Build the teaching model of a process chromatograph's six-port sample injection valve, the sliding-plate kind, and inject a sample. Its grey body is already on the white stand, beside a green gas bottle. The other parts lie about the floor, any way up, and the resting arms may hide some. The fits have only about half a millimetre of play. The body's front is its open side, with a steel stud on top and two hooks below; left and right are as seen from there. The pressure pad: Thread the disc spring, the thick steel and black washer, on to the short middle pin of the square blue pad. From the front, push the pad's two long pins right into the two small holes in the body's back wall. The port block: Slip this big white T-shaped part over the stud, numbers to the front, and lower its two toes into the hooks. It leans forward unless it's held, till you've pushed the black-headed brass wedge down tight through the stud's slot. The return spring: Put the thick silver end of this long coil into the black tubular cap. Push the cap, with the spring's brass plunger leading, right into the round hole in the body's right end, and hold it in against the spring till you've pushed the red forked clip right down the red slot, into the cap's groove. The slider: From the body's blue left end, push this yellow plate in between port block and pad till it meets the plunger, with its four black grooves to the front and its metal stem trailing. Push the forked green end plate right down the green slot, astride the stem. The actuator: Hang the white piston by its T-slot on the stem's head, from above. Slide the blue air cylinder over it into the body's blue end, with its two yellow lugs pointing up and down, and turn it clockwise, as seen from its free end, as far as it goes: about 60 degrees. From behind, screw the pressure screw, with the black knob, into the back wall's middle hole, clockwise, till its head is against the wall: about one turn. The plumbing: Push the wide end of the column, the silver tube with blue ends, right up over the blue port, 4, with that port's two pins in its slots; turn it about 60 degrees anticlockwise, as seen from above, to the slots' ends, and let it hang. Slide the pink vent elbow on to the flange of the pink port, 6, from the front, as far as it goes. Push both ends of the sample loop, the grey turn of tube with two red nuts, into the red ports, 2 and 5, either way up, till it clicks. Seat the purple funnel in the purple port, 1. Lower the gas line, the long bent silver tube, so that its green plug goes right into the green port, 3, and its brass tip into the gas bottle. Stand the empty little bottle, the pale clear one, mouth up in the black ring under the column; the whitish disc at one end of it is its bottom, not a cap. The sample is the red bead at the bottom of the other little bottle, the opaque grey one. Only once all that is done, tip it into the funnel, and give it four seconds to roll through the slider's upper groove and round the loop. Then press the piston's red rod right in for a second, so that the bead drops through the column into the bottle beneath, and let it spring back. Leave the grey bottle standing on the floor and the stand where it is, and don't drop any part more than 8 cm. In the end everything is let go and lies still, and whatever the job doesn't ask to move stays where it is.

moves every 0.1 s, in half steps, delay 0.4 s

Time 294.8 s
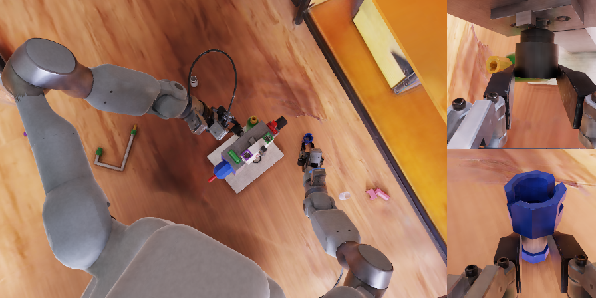C578 R574854335502550587600499499021e580741220 L507804333565576497436553444032e399678327

L501498497520502473490
L501498497520502473490
L501498497520500473490
L502500499521500472490
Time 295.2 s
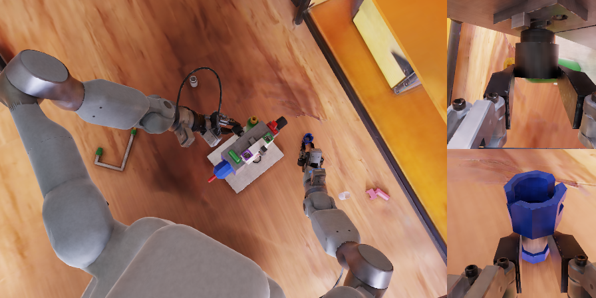C578 R574854335502550587600499499021e580741220 L507804333578562508448571453032e393685324

L502500499523502471490
L502498499525502470490e508564486
L502498499525500470490e513568482
L502498499524500469490
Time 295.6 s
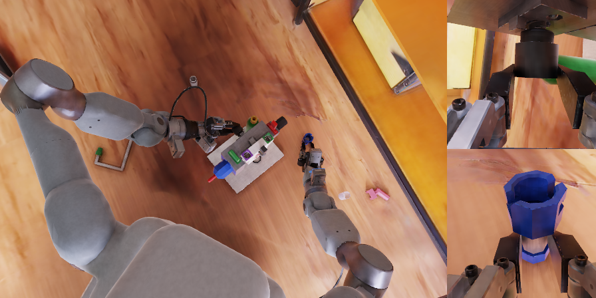C578 R574854335502550587600499499021e580741220 L507803333588544516463586465032e393692322

L502500499525502470490
L502498499525502470490
L502498499527502470490
L502498499527502470490
